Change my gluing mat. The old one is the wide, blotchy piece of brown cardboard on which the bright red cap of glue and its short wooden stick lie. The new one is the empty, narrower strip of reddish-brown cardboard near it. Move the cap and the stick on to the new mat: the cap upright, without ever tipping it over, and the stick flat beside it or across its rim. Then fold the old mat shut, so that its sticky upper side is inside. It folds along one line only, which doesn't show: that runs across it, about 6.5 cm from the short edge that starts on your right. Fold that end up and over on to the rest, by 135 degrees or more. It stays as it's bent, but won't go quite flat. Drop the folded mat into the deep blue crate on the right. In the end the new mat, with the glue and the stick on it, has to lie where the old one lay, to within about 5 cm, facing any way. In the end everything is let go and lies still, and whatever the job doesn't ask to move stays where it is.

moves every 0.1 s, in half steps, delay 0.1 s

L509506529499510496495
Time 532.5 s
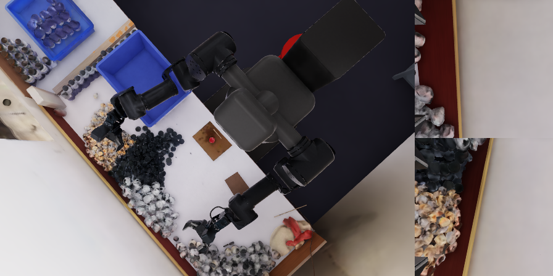C587 R378816252454560435417498556107e478777324 L472815142421527445443499582107e583781225

L516510558498518491495
L522518572499522487500
L521518576499524487493e569486481
L522516574497524489495e571482475
L521518576497524489500
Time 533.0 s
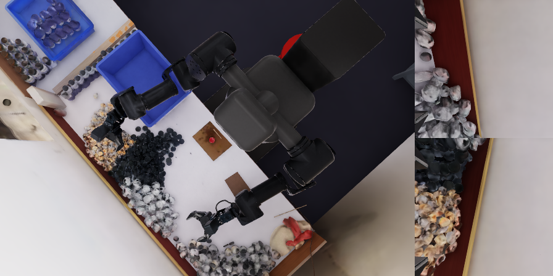C587 R378816252454560435417498556107e478777324 L477817158415533459459505591098e594780225

L520518580499524489494
L523516577499524487495
L522516574499522487500
L521516576499522489494
L521516578499524489494
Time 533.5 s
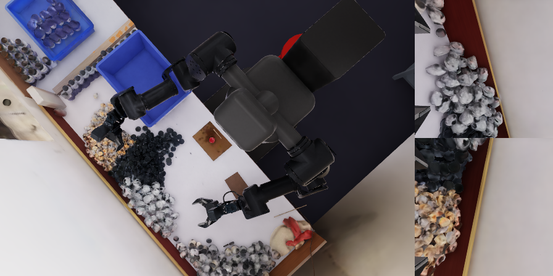C587 R378816252454560435417498556107e478777324 L481820176412541476478509597091e605776223

L523516577497524487500
L522514574497524487494
L521516576499524489495
L522516574499522489500
L523516577499522489494
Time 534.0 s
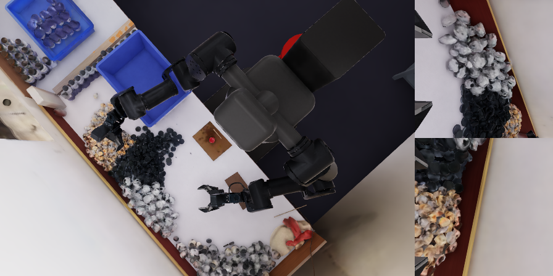C587 R378816252454560435417498556107e478777324 L486823192413548492497512599083e612773221

L523514577499524489495
L523516577499524487500
L521514576499524487494
L521514576499524489494
L522514574499524489500
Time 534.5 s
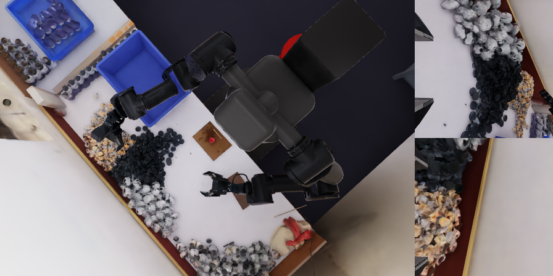C587 R378816252454560435417498556107e478777324 L491827212419557509520512597074e616770218

L524516575499522489494
L522514574499522489495
L522514574499524489500
L520514574499524489494
L520516574499524489494
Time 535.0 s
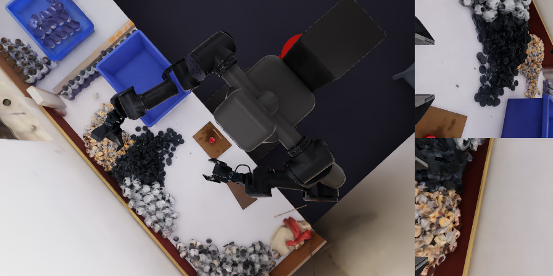C587 R378816252454560435417498556107e478777324 L497831230428565524540511591067e616769216

L518514573499524489500
L518516571499524489494
L518516571498522491495
L520516572498522491500
L520516574499524489494
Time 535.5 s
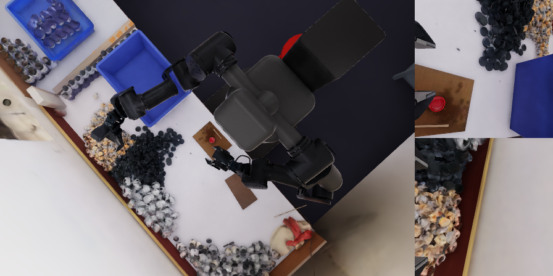C587 R378816252454560435417498556107e478777324 L502836246439572535556508582059e614770215

L518516573499524489494
L515516566500522492500
L511512544500514494500
L508510533499510496495
L508508533499510496495
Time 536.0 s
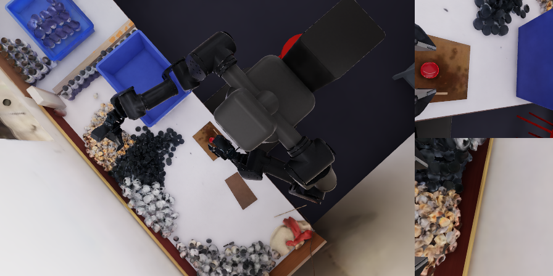C587 R378816252454560435417498556107e478777324 L506839261452576543570504571052e608772215

L510510534500510494500
L507508529499510496500
L505506522499508498500
L506506516501506498500
L504506516501504498500
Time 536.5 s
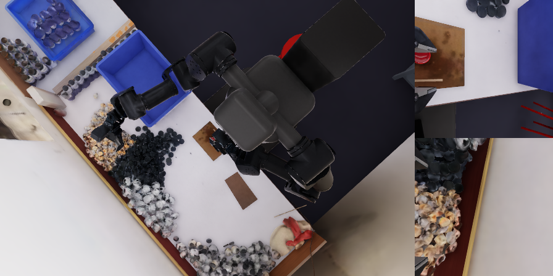C587 R378816252454560435417498556107e478777324 L508841268458578546575502566048e605774216

L504506516499504498500
L504504516499506498500
L505504514501506498500
L502502507
hold
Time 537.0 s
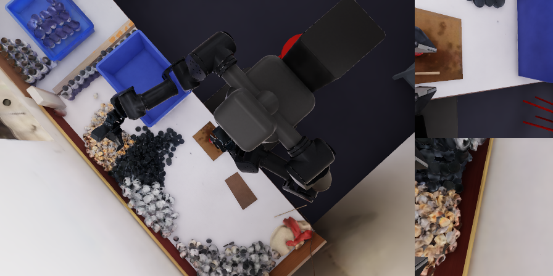C587 R378816252454560435417498556107e478777324 L509842271460579548577501563048e604775216

hold
hold
L501506502500500500488
L504512501500500500488
L504512501500500500492
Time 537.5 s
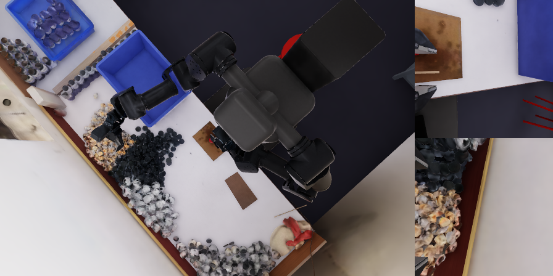C587 R378816252454560435417498556107e478777324 L509843271460578548578501563039e604775216

L506512502501500498486
L506514502501500498488
L506512502500500500492
L503512503500500500493
L503514503501500498494
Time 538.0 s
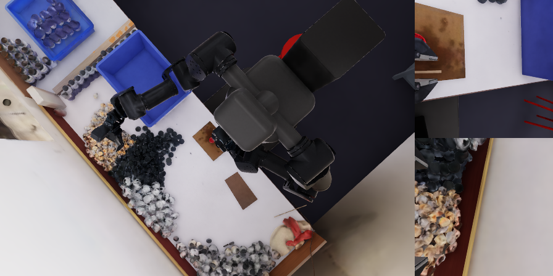C587 R378816252454560435417498556107e478777324 L510846271461579548578501563024e604775216

L504514501
L502512501500500500495
L500514500
L502510501
L502510501
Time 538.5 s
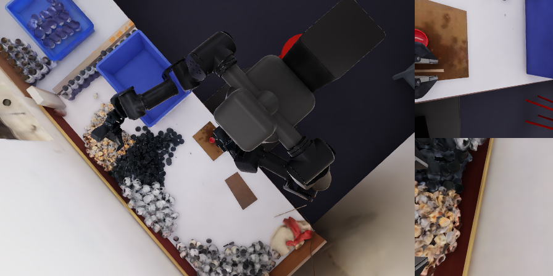C587 R378816252454560435417498556107e478777324 L510848271461579547578501563017e604775217

L499510502
L500512500
L499512502
L502514499
L500500500500500500500
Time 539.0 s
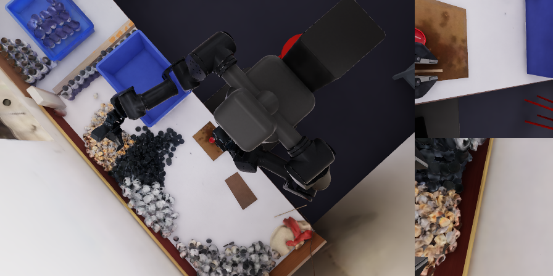C587 R378816252454560435417498556107e478777324 L509850272460578548578501563017e603775217

L500500500
hold
hold
L502502499500500500491
L502502499500500500491
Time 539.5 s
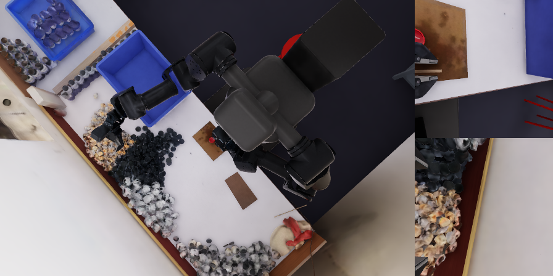C587 R378816252454560435417498556107e478777324 L509850272460578548578501563014e603775217

L500502500500500500486
L500502500500500500492
hold
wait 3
L501484498
L499468496
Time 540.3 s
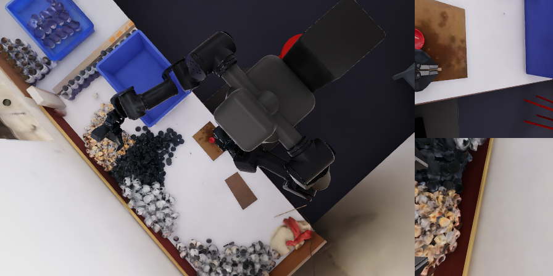C587 R378816252454560435417498556107e478777324 L509850272460578548578501563002e603775217

L485464486
L475474477
L477486477
L480492480
L484496483
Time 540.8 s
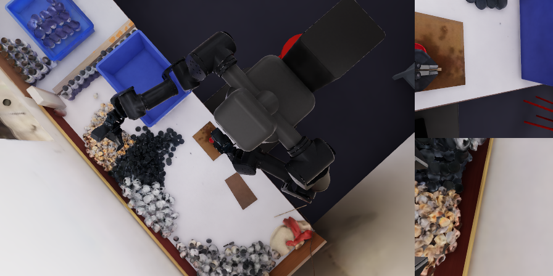C587 R378816252454560435417498556107e478777324 L507845268461578548578501562002e602775215

L480498480
L483498485
L485496488
L488500491
L489506493
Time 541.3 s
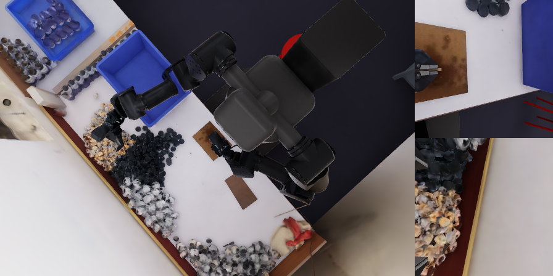C587 R378816252454560435417498556107e478777324 L504845265461578548578501563002e600775214

L491510495
L491506495
L492500498
L495500497
L497498497
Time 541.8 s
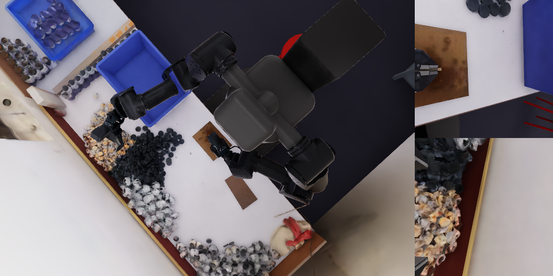C587 R378816252454560435417498556107e478777324 L503847264461578549578501562002e599775214

L497498497
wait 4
L498500499500500500514
L500500500500500500509
L500500500500500500505
hold
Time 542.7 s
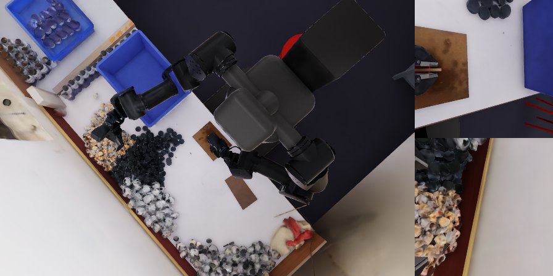C587 R378816252454560435417498556107e478777324 L503847264460578548578501563010e599775214

hold
hold
L502492501
L502486501
L505490495500500500518
L509498490500500500518
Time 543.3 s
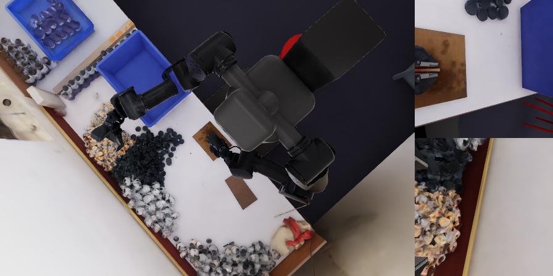C587 R378816252454560435417498556107e478777324 L502845264460578548578501563012e599775214

L511502490500500500513
L505502497501500498522
L502504501501500496519
L499504502501500498513
hold
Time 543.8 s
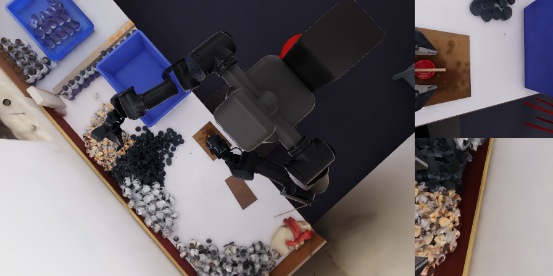C587 R378816252454560435417498556107e478777324 L504846262461579548578500563045e600775213

hold
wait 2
L499506502
L499512504
L499516504
L499510502
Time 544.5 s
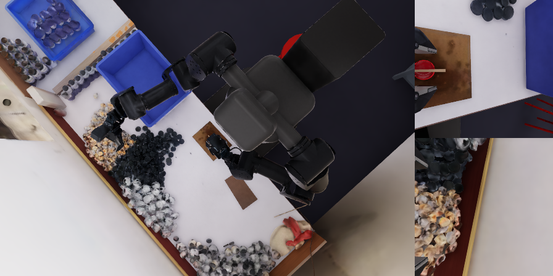C587 R378816252454560435417498556107e478777324 L503848263461579548578500563045e600775213

L500510500500500500495
L500512500500500500495
L502510501
L502504501500500500491
L502500501500500500492
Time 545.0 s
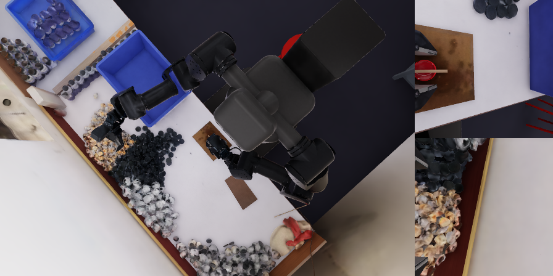C587 R378816252454560435417498556107e478777324 L503850262461579548577500563039e599775214

L502500501500500500483
L502500501500500500487
L502500501501500498492
L501500502501500498494
L502500501500500500494
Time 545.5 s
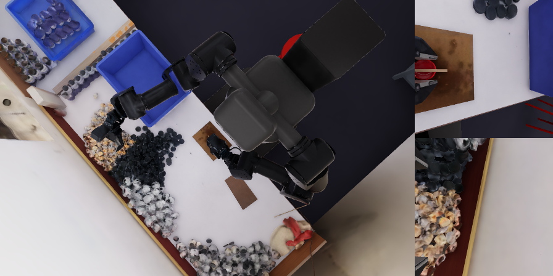C587 R378816252454560435417498556107e478777324 L503850262461579547577500563029e599775213

L500500500500500500494
L499500502500500500504
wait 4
L507486488
L515472475
L525474453
L531482438
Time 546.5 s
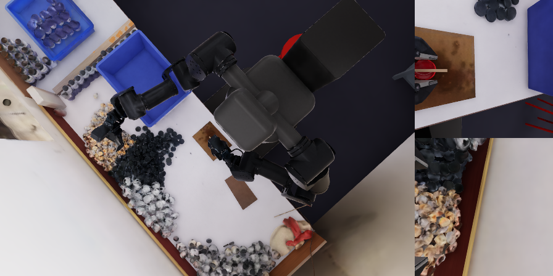C587 R378816252454560435417498556107e478777324 L506846259461579548578500563029e602773211

L524492450
L524496450
L531498446
L530502442
L529500444
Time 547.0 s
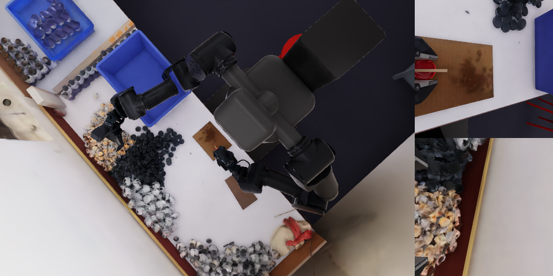C587 R378816252454560435417498556107e478777324 L513845246461579548577500563029e609766204

L535500439
L530502442
L530504442
L533500438
L532504440
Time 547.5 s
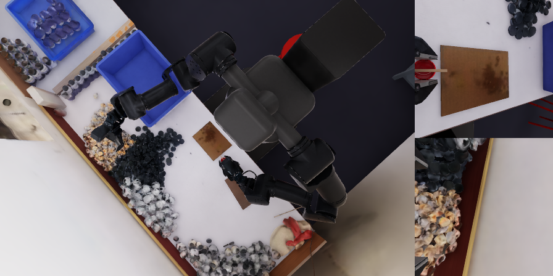C587 R378816252454560435417498556107e478777324 L520844233461578548578500563029e615759198

L532502442
L535500439
L530502442
L530502442
L533500438
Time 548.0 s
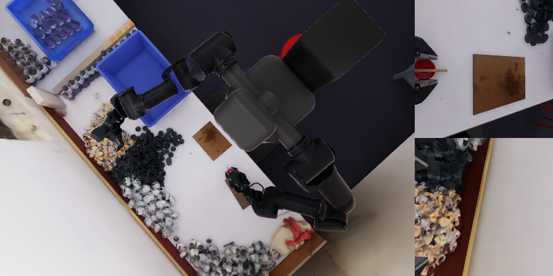C587 R378816252454560435417498556107e478777324 L527844221461578548577500563029e619752193

L532502440
L532502442
L532500442
L530502442
L523506454
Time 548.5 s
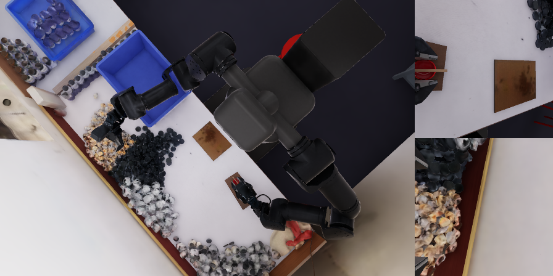C587 R378816252454560435417498556107e478777324 L534845207461578548578500563029e621746190

L520508462
L517508467
L512506470
L508504479
L502506484
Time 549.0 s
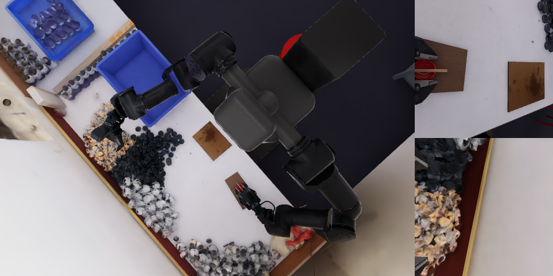C587 R378816252454560435417498556107e478777324 L539847200461579548577500563029e621745189

L501506488
L501508488
L503510488
L503510488
L503508490
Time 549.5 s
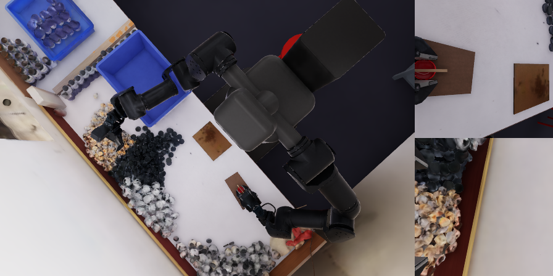C587 R378816252454560435417498556107e478777324 L540849197461579548577500564029e620746189

L499504496
hold
hold
hold
hold
R530498496503502497500 L501498498500500500518
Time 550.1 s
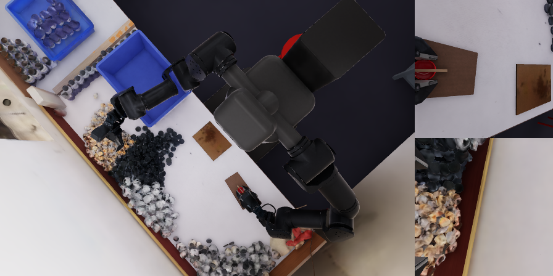C587 R378816252454560435417498556107e479778324 L540850197461579547577500563029e620747190

R558496491505504495500 L501498498500500500518
R577498483506502493500 L500500500500500500514
R556502490503502495500e519506524
R554500492503502495491e513504528 L501482498
R563500496508502494491 L501466498
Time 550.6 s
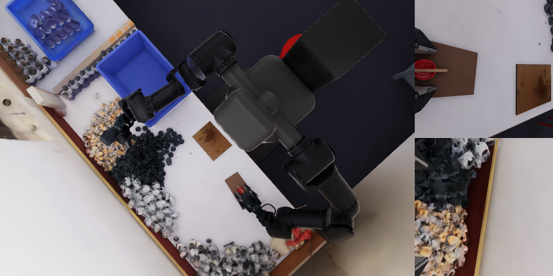C587 R390815250455564438419500559106e484779325 L540849197461579548577500563045e620746189

R578498486506502493493 L501458498
R555500488 L500472500
R554500490503502495500e515502514 L489486520501500502493
R564500492506504493500e517502515 L479492540503500503493
R575496489506502493500 L472490552503500503495
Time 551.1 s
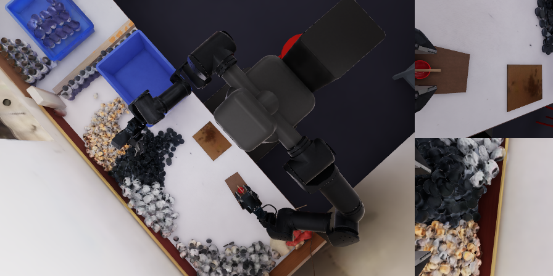C587 R406815248457570443421501561098e490781327 L538842200460578548577500563040e622742188

R554498490503502495500 L481494540
R556500490503502495492 L481494540503500503493
R566502495505504495492e528504503 L477496546505500503493
R579502490504502493494e533504501 L472496557505500503495
R553502495503500495500 L481498540
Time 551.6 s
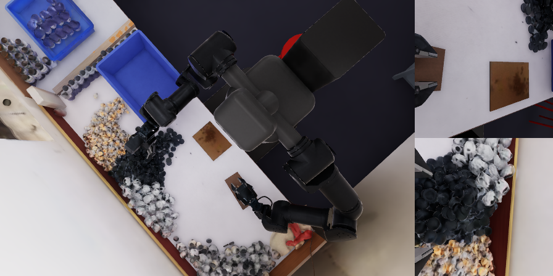C587 R422814246459574447423502564090e497782327 L532841210458576550577500564033e621745190

R554506498503502495495 L481498540503500503493
R565510503506504493500 L477502546503500503493
R581512501506504491500 L472504557505500503495
R554508500504502493500e526500503 L479502540
R555512502504502493495e527498509 L478502536503500503493
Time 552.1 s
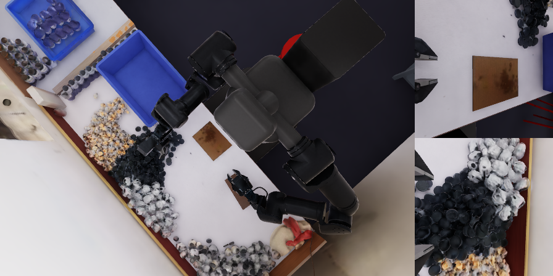C587 R437816245462579451424504565086e506782326 L527841221457573553577500563026e620751193

R558518515506504493495 L472504542503500503493
R577524514506504491500 L469504554505500503495
R552518514506504493500 L478502537
R549522517504502493495 L478502536501498502493
R554528523506504493495 L474504543501498502493
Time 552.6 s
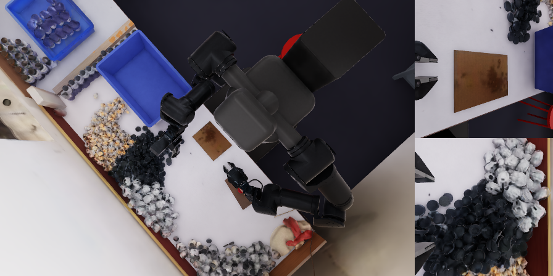C587 R450820249464582456427504568080e513781330 L522843230455572553577500564018e618756197

R567536528509504490500 L471504556505500503495
R549524519504502493500 L480502538
R544526522503502495495 L478504536503500503495
R552534528506504493495 L475506541503498503495
R563542535508504492500e526486544 L470506552505498503500
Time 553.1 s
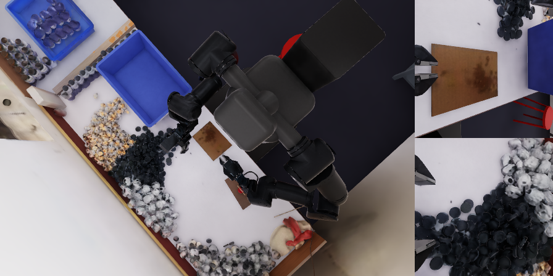C587 R462827254467586461430505571073e519779337 L515844241453569556577500564008e615762201

R545530524506502493500e509490537 L480506536
R542534530506502493495 L488512522
R548536529506504493495 L492520514
R563544535508504492500 L489522518
R545530526506502493500e500488539 L493514512
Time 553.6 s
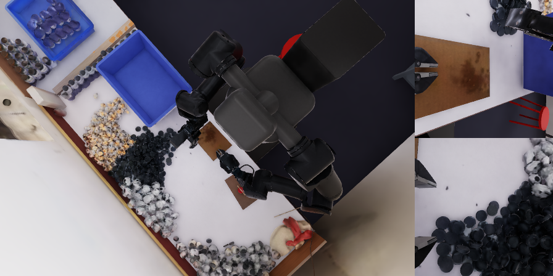C587 R474835261471589466433506574068e524776345 L512847247453568557577500564007e612766205

R545534524506502493500e491490543 L497512505501500502493
R539542531507502496500 L500514500499500502493
R551542528506502491500 L502514499
R534528519503502495500 L500508500
R527524515503502497493e481494526 L500506500
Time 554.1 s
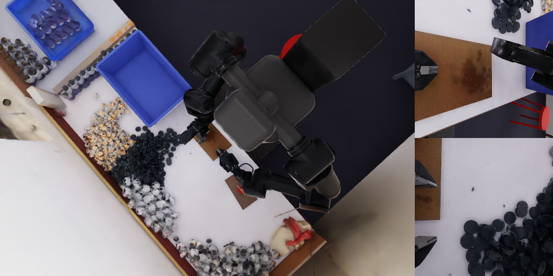C587 R483843266474592470435506576068e525774352 L512850248452567557577500564000e611768207

R525524515503500497493e472496528 L502506501
R520526518505498497495 L502506499
R516516509 L504506499
R515514506502500499500e480498513 L504508499
R512514507502500499500e473500516 L504508499
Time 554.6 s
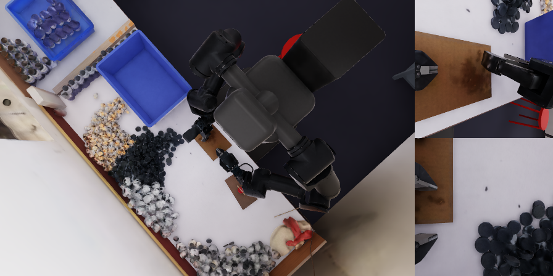C587 R488847268476593472436506576062e523773356 L512850248452567557577501564000e611768207

R508514508502500499500 L504508499
R509510505 L504508499
R511510505 L504508499
R509508505e478500511 L504510499
R505506503e477500510 L504510499
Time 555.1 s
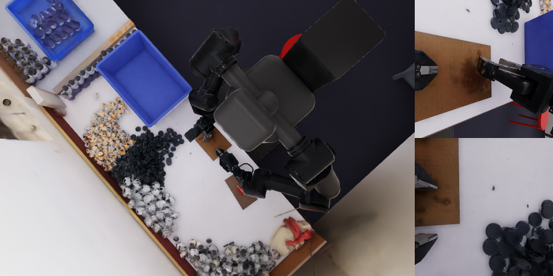C587 R491850269477594473436507577062e520772358 L512850248452566557577501564000e611768207

R499502504 L506508500
L507508498
L507508498
L506508500
L506508500
L506508500
L506508500
R502504499501502498500 L506510500
R504508499 L509512498
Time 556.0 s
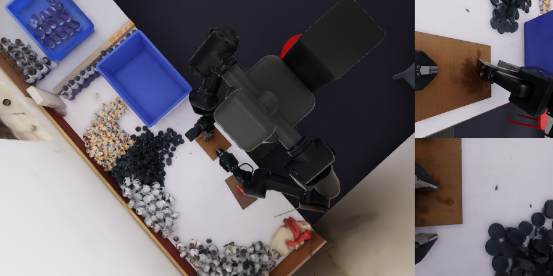C587 R490850270477594473436506577062e518772359 L512850248452566557577501564000e610768207

R502506501 L509512498
Re489502501 L509512498
Re489502501 L509512498
L509512498
L509512498
